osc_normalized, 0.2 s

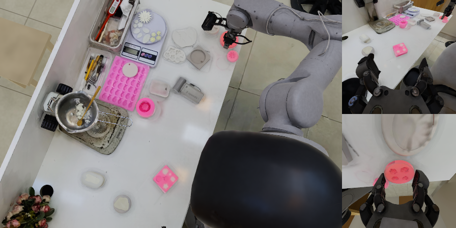R 175 -586 11, 0 0 -100, -13 -99 0, 77. L 147 153 137, 65 -71 -27, -74 -67 0, 108. Camera 228 9 1235, 6 -17 -98, -94 -33 0

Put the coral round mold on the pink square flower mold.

[0.002, 0.001, 0.106, 0.000, 0.000, 0.000, -0.07, 0.000, 0.000, 0.000, 0.000, 0.000, 0.000, -0.77]
